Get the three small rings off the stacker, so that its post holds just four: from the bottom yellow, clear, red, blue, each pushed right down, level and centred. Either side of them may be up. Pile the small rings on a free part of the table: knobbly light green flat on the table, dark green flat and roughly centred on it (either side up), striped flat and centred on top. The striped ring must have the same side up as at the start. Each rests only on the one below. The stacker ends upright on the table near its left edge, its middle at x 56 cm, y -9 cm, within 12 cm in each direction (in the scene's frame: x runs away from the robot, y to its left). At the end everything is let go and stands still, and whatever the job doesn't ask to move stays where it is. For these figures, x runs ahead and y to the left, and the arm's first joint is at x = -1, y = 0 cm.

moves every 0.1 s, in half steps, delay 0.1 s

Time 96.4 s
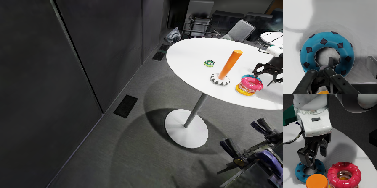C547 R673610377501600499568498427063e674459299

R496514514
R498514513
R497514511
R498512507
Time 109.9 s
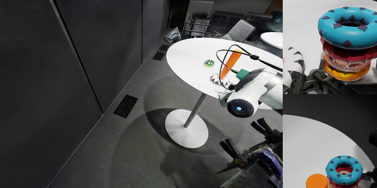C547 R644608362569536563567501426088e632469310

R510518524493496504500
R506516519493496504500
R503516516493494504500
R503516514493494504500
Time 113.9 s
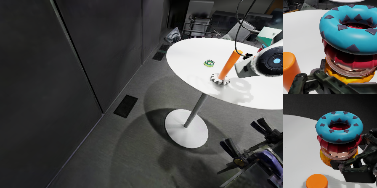C547 R642570369566540564569500428086e638442280

R441438543
R439474546
R457494535497506499490
R465504533497508497490
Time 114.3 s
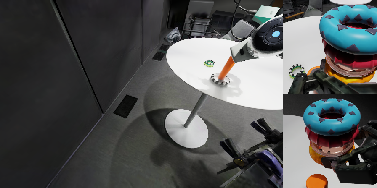C547 R631557377564540566571502430086e637439274

R470506531499508496490
R472504529499508496490
R475502525499508496490
R481500519500508494490
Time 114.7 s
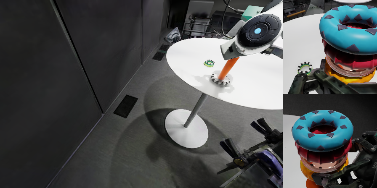C547 R625558382564541565571502430086e635442279

R486498515500508494490
R491496511500508494490
R492494509499508496490
R494492508499508496490
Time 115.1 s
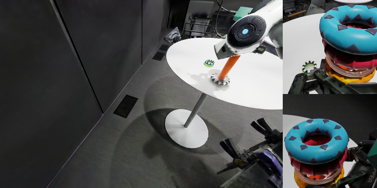C547 R621560385564540565571502430086e634444283

R494492508501508496490
R496492506500508494490
R498492501500508494490
R503492497498508494490
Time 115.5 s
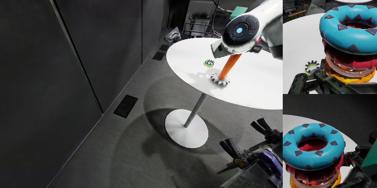C547 R619560387564540565571502429086e633445285

R507490496499508496490
R509488495501508496490
R511488494501508496490
R510488492501508496490
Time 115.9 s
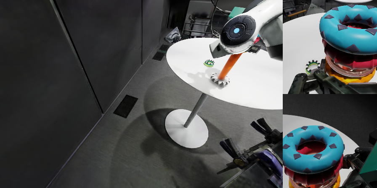C547 R619560388565540565570501429086e633446286

R506490494499506496490
R503494497
R502496499
hold
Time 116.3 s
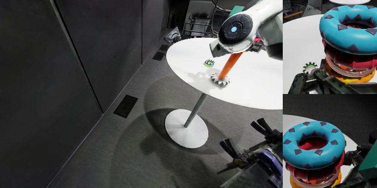C547 R620559387567539563568500427086e633446286

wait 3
R502514499
R500526500
R500542500
R501550502
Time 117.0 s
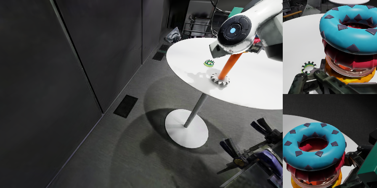C547 R620560386568540562568499427086e632447287

R499566504
R499576509507498502490
R497588511509496501490
R496596514509496501490
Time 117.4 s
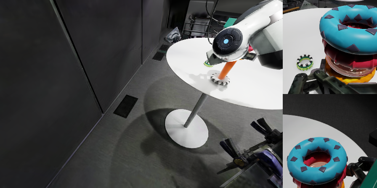C547 R620570385568541560567497426086e631451292

R496580514509498501490
R495582516509498501490
R493584517509496503490
R495570516509496503490
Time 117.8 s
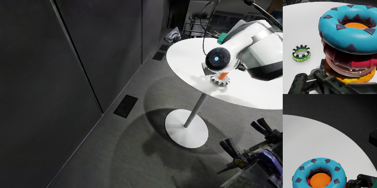C547 R620583385569541560567496426086e628458299

R496570514509496503490
R496562514509496501490
R494556515509496501490
R494550515509496503490
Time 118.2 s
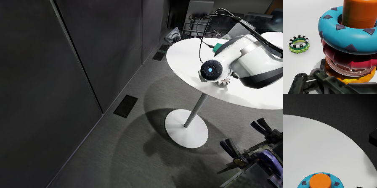C547 R621592385569541560567496426086e626465304

R494536515509496503490
R496530514509496503490
R496522514509494503490
R496520514509494503490
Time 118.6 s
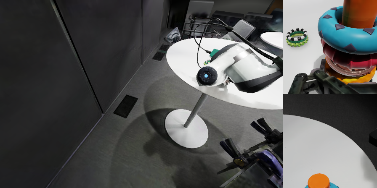C547 R620599385569541560567496426086e625470308

R496520512509494503490
R496520512509496503490
R496520512509496501490
R496516512509494501490
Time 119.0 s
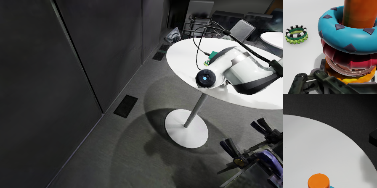C547 R620602385569541560567496426086e624472309

R496510512509494501490
R497504509509494503490
R497504509509494503490
R497504509509494503490
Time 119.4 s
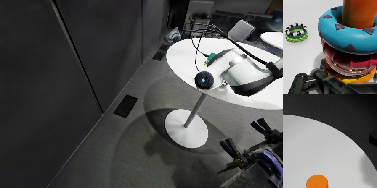C547 R620603386569540560567496426086e623474310

R497504509508494504490
R497502505507496502490
hold
hold
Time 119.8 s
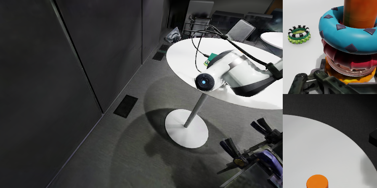C547 R620604387568539562568499427086e623474310

hold
hold
hold
R501502497499500503514
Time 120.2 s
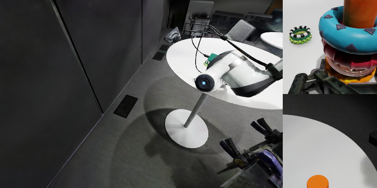C547 R620604387567538563568500427086e622474309

R501500497
hold
hold
R490498489
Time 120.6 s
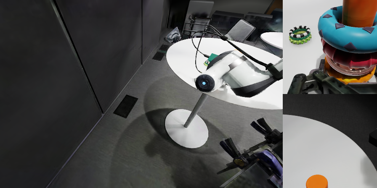C547 R620604387567538563568500427088e622474309

R480498479
R465494465
R452492453
R448480446
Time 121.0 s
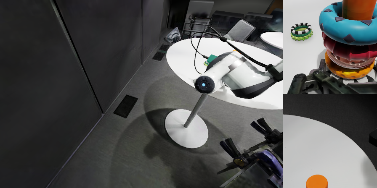C547 R617605385566539564570501428088e621474309

R451470441
R452442440501506496500
R457420441501506496500
R466414448501506496500
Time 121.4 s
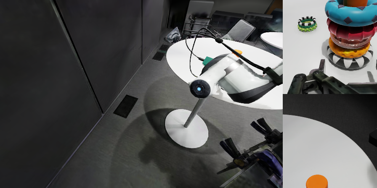C547 R607603378565540565570501429088e618472306

R477416455499506496500
R493438466498506494500
R505458477496506493500
R511474484495506491500
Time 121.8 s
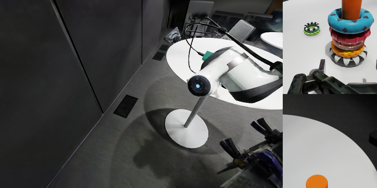C547 R602595373564540565570504429088e617467302

R512482485495506491500
R511484488495506491500
R511484488496506493500
R505484490496504495500
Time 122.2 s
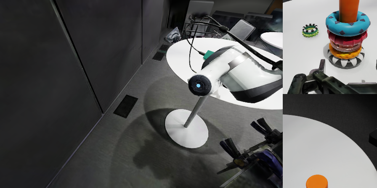C547 R603593372565540564569503428088e617466301

R500486494
R499492498
R502496499
hold
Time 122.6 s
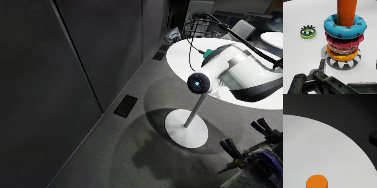C547 R603591371567539563568500427088e617465300

hold
hold
hold
hold
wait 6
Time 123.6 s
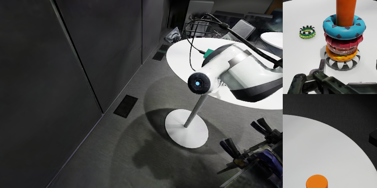C547 R604591371567539563568500427088e617465300

hold
hold
hold
hold
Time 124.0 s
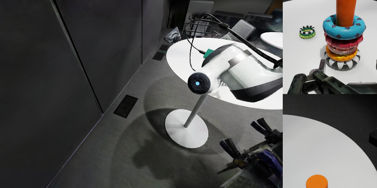C547 R604591371567539563568500427088e617465300

hold
hold
hold
hold
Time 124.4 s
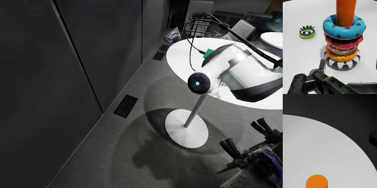C547 R604591371567539563568500427088e617465300

done
